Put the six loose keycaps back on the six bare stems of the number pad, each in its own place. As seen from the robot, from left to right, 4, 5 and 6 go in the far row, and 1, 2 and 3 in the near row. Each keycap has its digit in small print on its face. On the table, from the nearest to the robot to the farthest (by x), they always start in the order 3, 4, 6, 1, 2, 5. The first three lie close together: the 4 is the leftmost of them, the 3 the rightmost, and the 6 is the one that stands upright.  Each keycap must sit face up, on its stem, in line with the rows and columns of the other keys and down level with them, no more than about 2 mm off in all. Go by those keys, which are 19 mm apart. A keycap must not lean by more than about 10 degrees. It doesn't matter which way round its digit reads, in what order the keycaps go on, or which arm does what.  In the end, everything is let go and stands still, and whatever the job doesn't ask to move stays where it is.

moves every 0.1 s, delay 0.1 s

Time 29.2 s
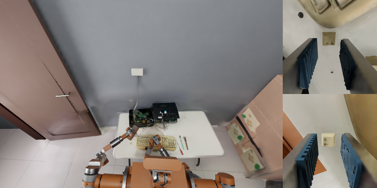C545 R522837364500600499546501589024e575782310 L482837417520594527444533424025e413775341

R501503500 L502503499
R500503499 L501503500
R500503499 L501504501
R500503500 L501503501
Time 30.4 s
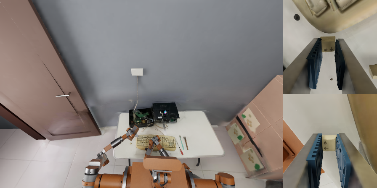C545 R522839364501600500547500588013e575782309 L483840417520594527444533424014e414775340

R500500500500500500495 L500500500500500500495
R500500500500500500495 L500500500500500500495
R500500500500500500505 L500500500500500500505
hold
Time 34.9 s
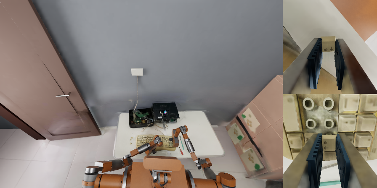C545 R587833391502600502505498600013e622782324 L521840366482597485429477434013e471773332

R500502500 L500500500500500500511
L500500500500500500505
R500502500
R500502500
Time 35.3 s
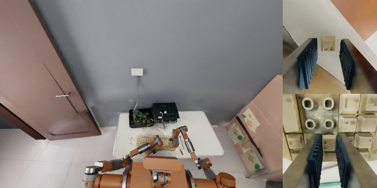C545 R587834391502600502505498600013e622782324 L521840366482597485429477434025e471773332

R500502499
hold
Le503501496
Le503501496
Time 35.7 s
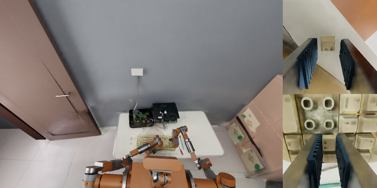C545 R587834391502600502505498600013e622782324 L521840366482597485429476434025e471773332

hold
hold
hold
R500500500500500500514 L499487500501498500500
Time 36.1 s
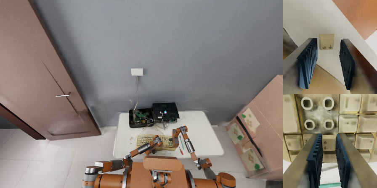C545 R587834391502600502505498600013e622782324 L521840366482597485429476434025e471774331

R500500500500500500506 L498474501502496501500
R500496500 L483470508507483502500
R500491500 L467469514513470502500
R500494501500500500487 L462482515514465501500
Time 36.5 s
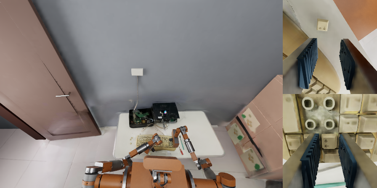C545 R587833390502600501504499600019e622782324 L514827369483598491449484416025e468776329

R499498501500500500487 L462495514514464501500
R500502500 L463499513514464500500
R500505500 L464501512513464498500
R500505500 L464502512513464496500
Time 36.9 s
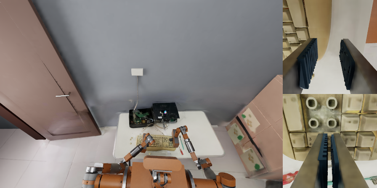C545 R587833391502600501504498600003e622782324 L498825377486599504503505400025e461783321

R500503500 L464502513513464496500
L462503513513464495500
L460504514513464493500
L461512513511469493500
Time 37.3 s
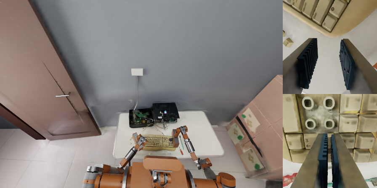C545 R588834391502600502505498600003e622782324 L482826384489598518557521421025e455789311

L464520514509473493500
L476521511505483496500
L489518508502494499500
L495513505e491501501
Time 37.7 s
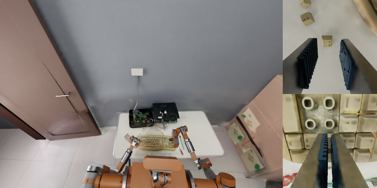C545 R588834391502600502505498600003e622782324 L471833391490596525577523441025e451791305

L497508503e492501503
L497504502
L499501501
hold
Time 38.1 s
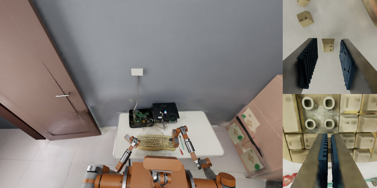C545 R588834391502600502505498600003e622782324 L470836391490596525577523441025e449792305

hold
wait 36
R498490499500499500522
R496479498500499500522
R477479491500494500512
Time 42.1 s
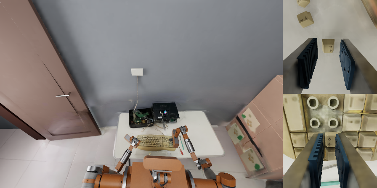C545 R587831390503600501503499600024e620782325 L470836391490596525577523441025e449792305

R459483483500488500500
R450491479500484501500
R447497477499481501500
R447499476499479500500
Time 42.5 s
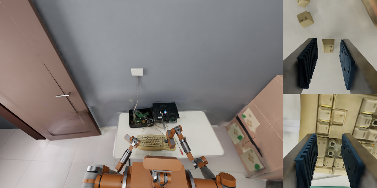C545 R567826382502600501481500598024e611781326 L470836391490596525577523441025e449792305

R447500476500479500500
R447500476499479501500
R446499476499478501500
R448502477500480500500
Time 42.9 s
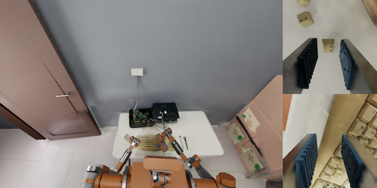C545 R543826372501600500450501587024e599780326 L470836391490596525577523441025e449792305

R449505476500483500500
R459512481499487500500
R469519486499491500500
R483518491500495500500
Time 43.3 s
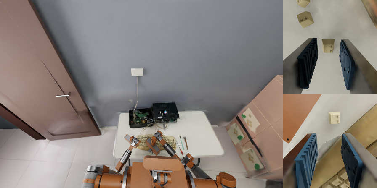C545 R525831366501600500433501575024e588779325 L470836391490596525577523441025e449792305

R492516494
R497512497
R498508498
R499504499
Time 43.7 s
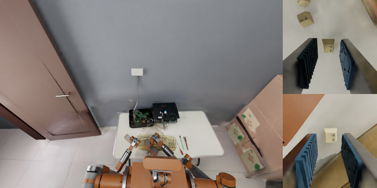C545 R523836365500600500432500574024e586779324 L470836391490596525577523441025e449792305

hold
hold
hold
R499501500 L500501501
R499502500 L500503501
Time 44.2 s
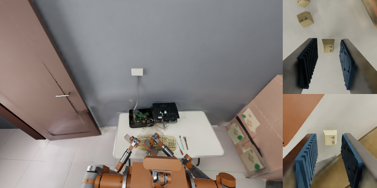C545 R522836364500600500432500573024e586779324 L470836391490596525577523441025e449792305

R500502500 L500503501
R499502500 L499502502
R499503500 L499503502
R500503500 L500503501
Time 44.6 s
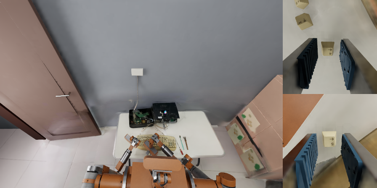C545 R522837365500600500432500573024e586779323 L470837392490596525577523441025e449792306

R500503500 L500503501
R500503500 L499503501
R500502500 L499503500
R500502500 L500502500
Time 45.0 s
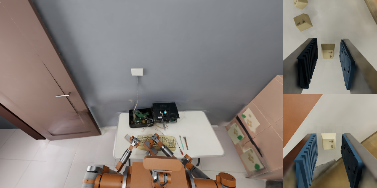C545 R522838365500600500432500573024e586780323 L470838392490596525577523441025e449792306

R500503500 L500502500
R500502500500500500495 L500502500500500500495
R500500500500500500495 L500501500500499500495
R500500500500500500491 L500500500500500500491
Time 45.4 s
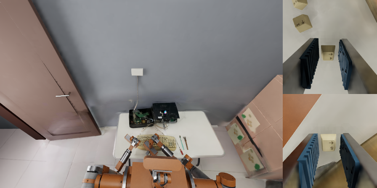C545 R522839365500600500432500573020e586780323 L470839393490596525578523442020e449792306

R500500500500500500491 L500500500500500500491
R500500500500500500493 L499500500500500500493
R500500500500500500494 L500500500500500500494
R500500500500500500495 L500500500500500500495
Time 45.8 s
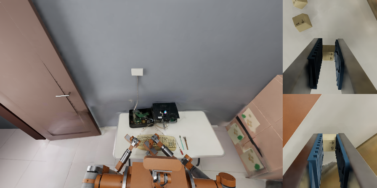C545 R522839365500600500432500573012e586780323 L470839393490596525578523442013e449792306

R500500500500500500495 L500500500500500500495
R500500500500500500505 L500500500500500500505
hold
hold
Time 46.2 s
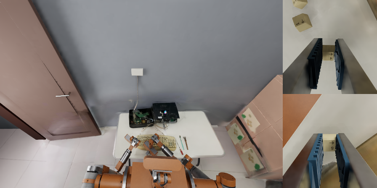C545 R522839365500600500432500573012e586780323 L470839393490596525578523442013e449792306

hold
R501487500 L502489497499501500500
R503474501500501500500 L505477493499502501500
R520470511500508500500 L522470488496508503500
R537468521500515500500 L537467482492515504500
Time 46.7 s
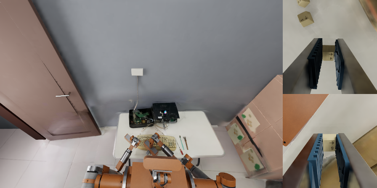C545 R525831365500600499435501576012e589779325 L473832388488597521573523436013e452790308

R548481527501520500500 L548479479490520504500
R554495530501523500500 L554493477488524504500
R558499530501524499500 L556497475487526504500
R558501529501525499500 L555498475487526504500
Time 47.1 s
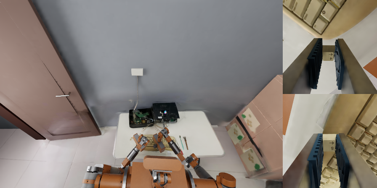C545 R549825377501600500464500593012e600780327 L495826377486599508545513412013e464785314

R557500529501524500500 L555501475487525503500
R557500529500523500500 L554504475487523501500
R550502525500518500500 L544514481491517500500e514487514
R544504522501513500500 L533523487494513500500e506490514
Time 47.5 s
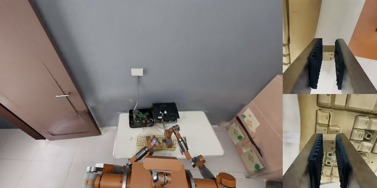C545 R573826387502600500496500600012e612780328 L519829365485599495512497401013e474779318

R530509514500508499500 L517521496496507501500
R518514505500504499500 L508518502498502501500
R509512502 L506512502
R505509500 L503508502
